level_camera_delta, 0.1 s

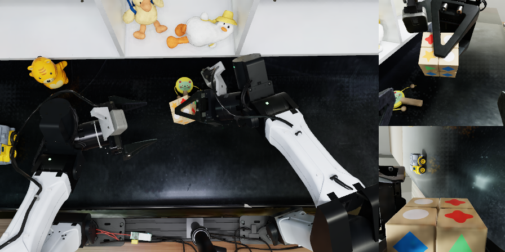R 3 717 209, -88 47 1, 47 88 10, 49. L -84 697 179, 95 15 27, 28 -2 -96, 87. Camera 881, 2 97 24, 100 -2 0

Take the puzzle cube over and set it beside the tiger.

R498488496500500503458 L503493504501501499499
